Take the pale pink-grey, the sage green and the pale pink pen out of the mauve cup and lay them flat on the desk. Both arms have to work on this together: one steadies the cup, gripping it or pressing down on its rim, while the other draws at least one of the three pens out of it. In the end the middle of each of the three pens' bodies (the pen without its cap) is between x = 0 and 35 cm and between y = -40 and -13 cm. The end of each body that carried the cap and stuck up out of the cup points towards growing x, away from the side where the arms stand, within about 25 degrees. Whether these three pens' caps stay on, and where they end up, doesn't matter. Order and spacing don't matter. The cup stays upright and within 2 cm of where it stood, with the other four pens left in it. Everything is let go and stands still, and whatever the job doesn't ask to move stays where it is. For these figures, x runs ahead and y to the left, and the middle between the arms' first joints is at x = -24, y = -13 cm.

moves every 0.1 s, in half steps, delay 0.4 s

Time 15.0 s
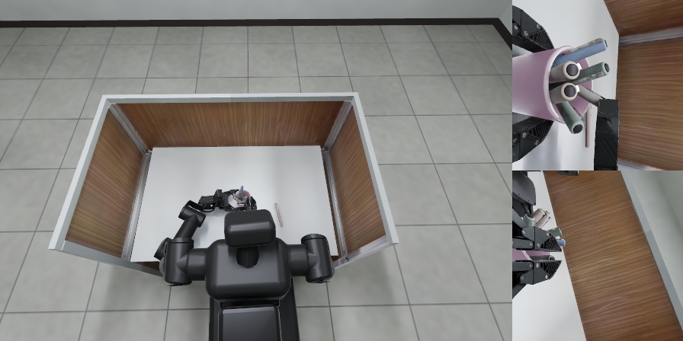C562 R494817375487497599594532513014e568790281 L488841380593531518518500402088e410786294

R530426454
R522448466e539478474
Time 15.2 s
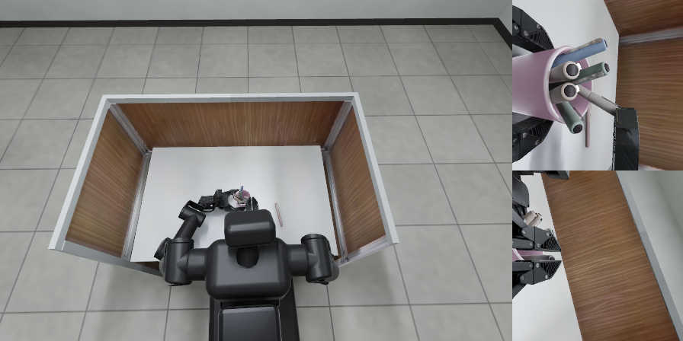C562 R496812372487497599594532514014e573788279 L488841380593531518518500402088e410786294

R516468476e524486476
R511488488
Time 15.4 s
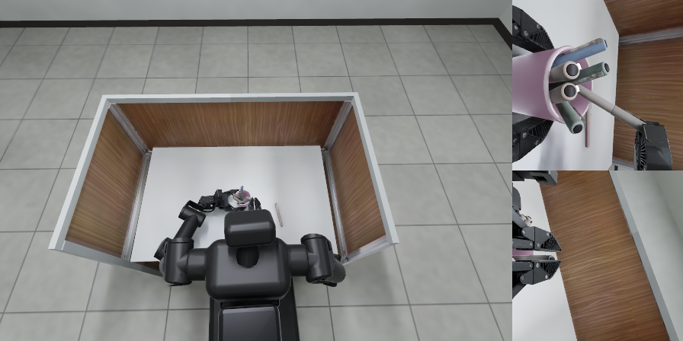C562 R499804368487497599594532514014e579786277 L488841380593531518518500402088e410786294

R504496496
hold
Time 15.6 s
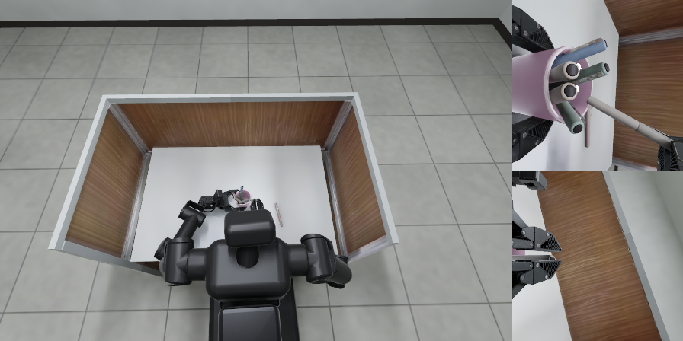C562 R502795363486496599594532514014e585783274 L488841380593531518518500402088e410786294

R503502497
R503504497
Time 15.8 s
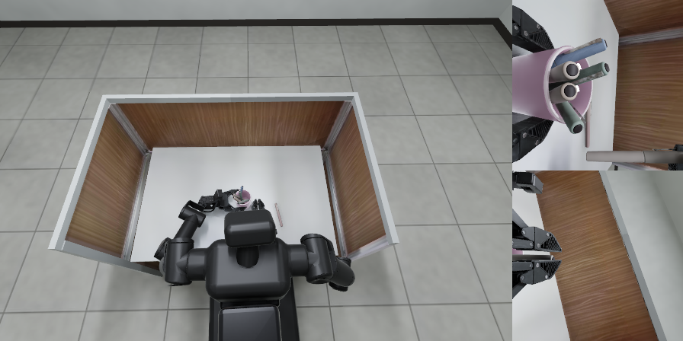C562 R503794362486497599594533514014e587782273 L488841380593531518518500402088e410786294

R503502497
hold
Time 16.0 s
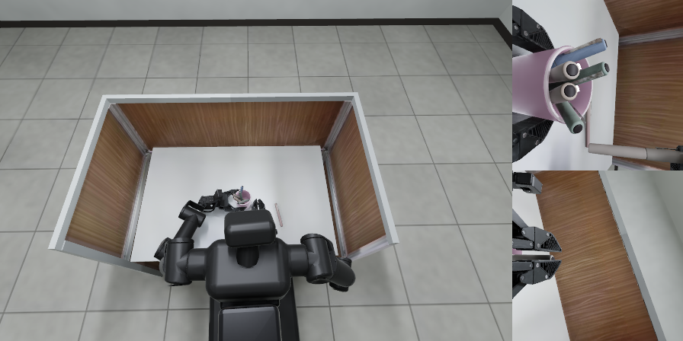C562 R503793362486497599594532514014e587782273 L488841380593531518518500402088e410786294

hold
hold
hold
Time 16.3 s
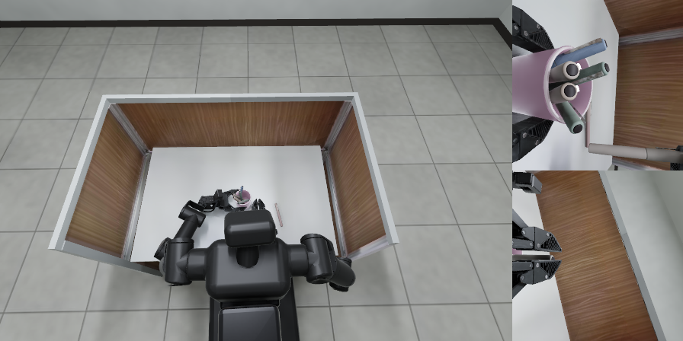C562 R504794362487497599594532514014e587782272 L488841380593531518518500402088e410786294

hold
R506504505493502493490
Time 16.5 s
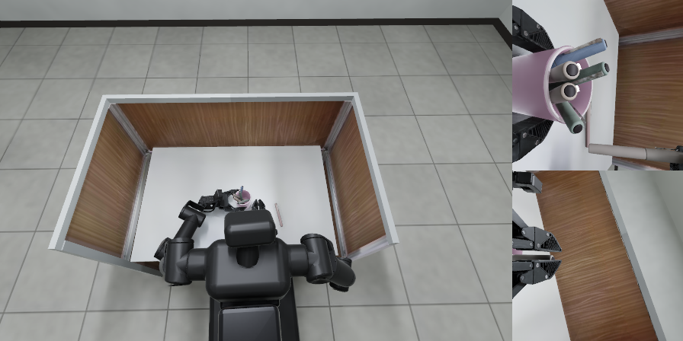C562 R504794362487497599594532514014e587781273 L488841380593531518518500402088e410786294

R512510511484506485490
R524524524469508475490
R532536533455510466490
R538540542451504468490
R535544547449498473490
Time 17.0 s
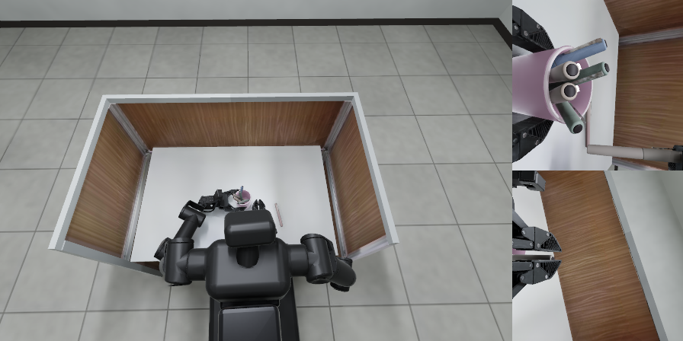C562 R505795363489504599596528510014e589781273 L488841380593531518518500402088e410786294

R534528543465496479490e499500528
R525506538481496488490e495504514
